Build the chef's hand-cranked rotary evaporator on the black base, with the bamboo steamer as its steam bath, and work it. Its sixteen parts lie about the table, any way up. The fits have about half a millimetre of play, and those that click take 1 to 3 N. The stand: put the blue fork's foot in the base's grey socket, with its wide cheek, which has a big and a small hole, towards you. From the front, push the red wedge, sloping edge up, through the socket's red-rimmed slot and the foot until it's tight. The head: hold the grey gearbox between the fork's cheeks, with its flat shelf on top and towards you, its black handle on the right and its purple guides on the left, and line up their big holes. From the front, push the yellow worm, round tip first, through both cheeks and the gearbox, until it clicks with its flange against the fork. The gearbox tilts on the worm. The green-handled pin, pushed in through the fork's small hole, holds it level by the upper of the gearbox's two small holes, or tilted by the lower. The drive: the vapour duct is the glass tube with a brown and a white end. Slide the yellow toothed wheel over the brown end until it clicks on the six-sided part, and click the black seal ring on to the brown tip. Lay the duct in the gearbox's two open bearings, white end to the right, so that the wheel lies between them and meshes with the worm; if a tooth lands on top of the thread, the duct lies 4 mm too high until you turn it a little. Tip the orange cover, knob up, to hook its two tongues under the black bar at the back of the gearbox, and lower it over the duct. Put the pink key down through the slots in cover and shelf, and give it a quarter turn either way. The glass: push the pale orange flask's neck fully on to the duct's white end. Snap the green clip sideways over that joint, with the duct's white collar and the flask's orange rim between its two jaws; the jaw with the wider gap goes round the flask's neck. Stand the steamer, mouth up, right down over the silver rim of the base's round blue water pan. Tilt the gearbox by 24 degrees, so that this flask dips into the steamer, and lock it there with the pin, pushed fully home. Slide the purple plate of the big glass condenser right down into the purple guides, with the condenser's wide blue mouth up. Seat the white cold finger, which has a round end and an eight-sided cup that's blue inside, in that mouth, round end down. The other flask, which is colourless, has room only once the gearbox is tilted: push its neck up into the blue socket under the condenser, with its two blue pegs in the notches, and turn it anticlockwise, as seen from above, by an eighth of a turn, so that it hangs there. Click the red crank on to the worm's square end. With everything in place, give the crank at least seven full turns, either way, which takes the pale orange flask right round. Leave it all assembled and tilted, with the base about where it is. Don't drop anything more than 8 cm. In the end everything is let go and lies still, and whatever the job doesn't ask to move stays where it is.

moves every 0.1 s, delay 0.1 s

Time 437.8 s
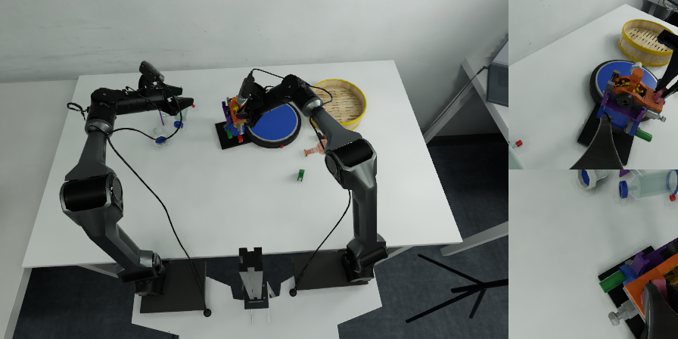C562 R482691398430570516524502597007 L445667398572546551563487423054

R501500501499522501493
R501500502500523500493
R501500502500523500493
R502500502499523499494
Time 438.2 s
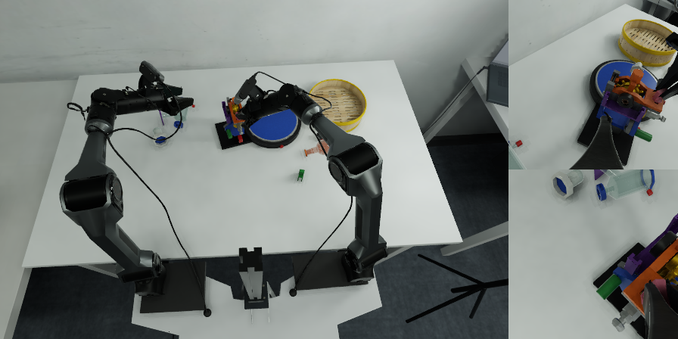C562 R482691398434569530545504589007 L445667398572546551563487423054

R502499502500523500494
R502499502500524500494
R502499502500524500494
R502499502500523500494
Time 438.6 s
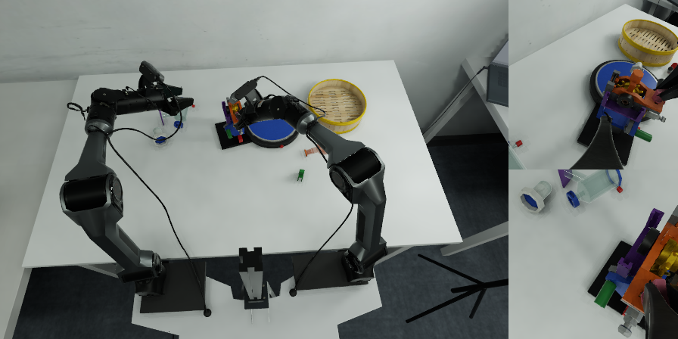C562 R482691398446570547569505572007 L445667398572546551563487423054

R502500502500523499494
R503500501500523499494
R503500501500524499494
R503500501500524500494
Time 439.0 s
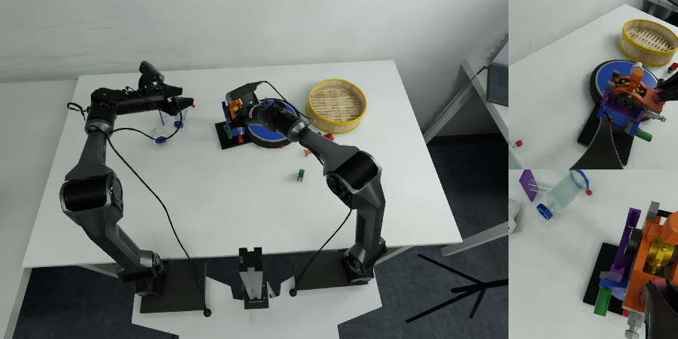C562 R482691399461571559585505552007 L445667398572546551563487423054

R503500502499524499494
R503500502499524499494
R503500502500516499494
R503500502501509499494
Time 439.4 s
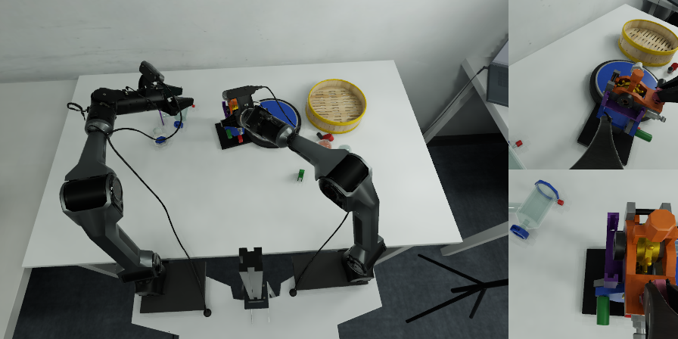C562 R482691399476572566596505529007 L445667398572546551563487423054

R502500502501503498494
R502500502
R502500502
R502500502
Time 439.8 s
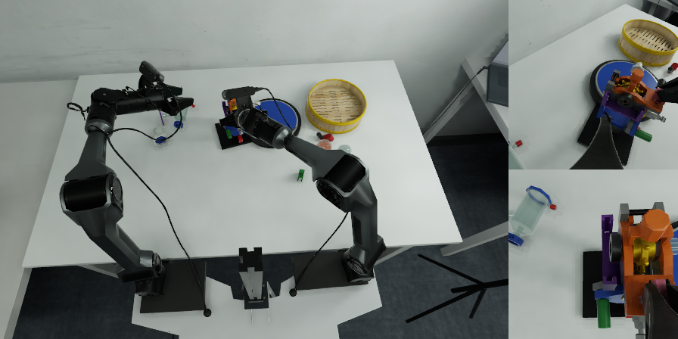C562 R482691399477571566596505527007 L445667398572546551563487423054

R502500501
R502500501
hold
hold
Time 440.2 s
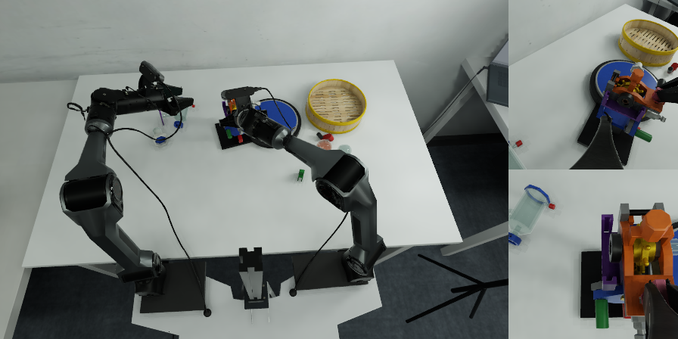C562 R482691399478571567596504527007 L445667398572546551563487423054

hold
R500500500500501500514
R500500500500500500511
R500500500500500500507
hold
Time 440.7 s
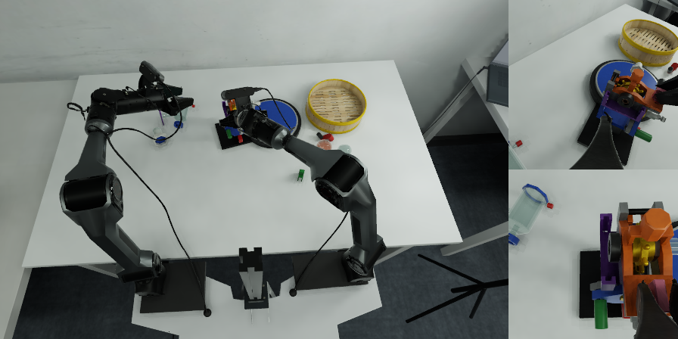C562 R483692399479571567596503527018 L445667398572546551563487423054

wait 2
R500495496
R501492492
R502489489
R504485486
R503488489
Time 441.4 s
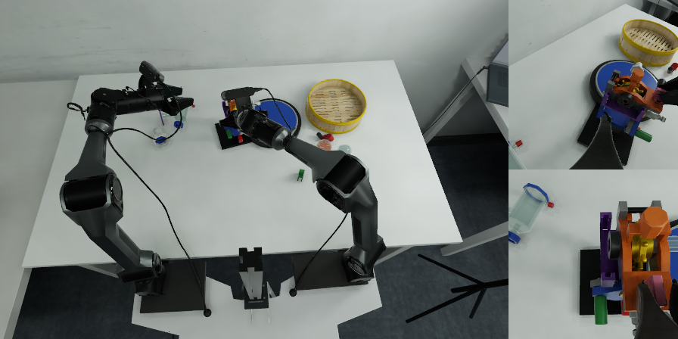C562 R483690397479571567596503527018 L445667398572546551563487423054

R503493493
R502497497
R502498497
R502498498
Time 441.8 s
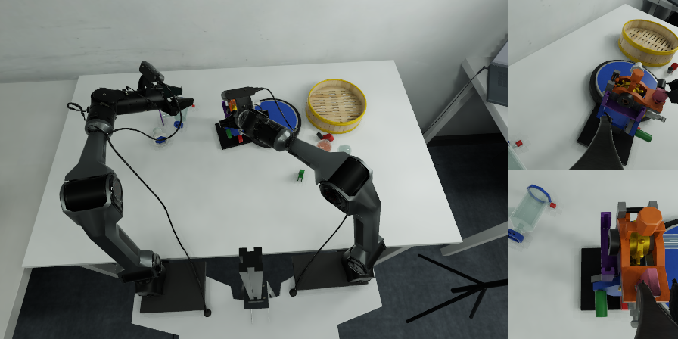C562 R483688396479571567596503527018 L445667398572546551563487423054

R502498498
R501498498
R500498499
hold
hold
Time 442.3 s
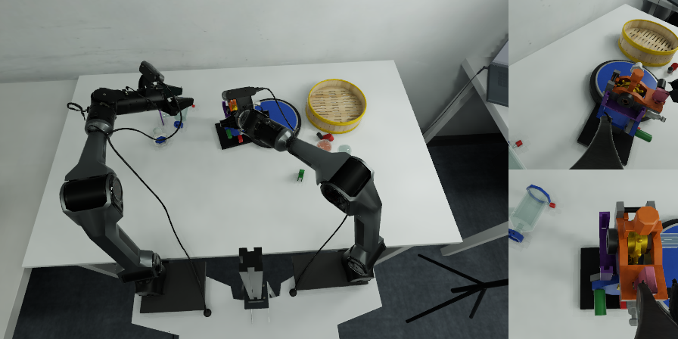C562 R484688395479571567596503527018 L445667398572546551563487423054

hold
R508499498499498497518
R517497496498497493518
R526496490496492487509
R533496486494490484500
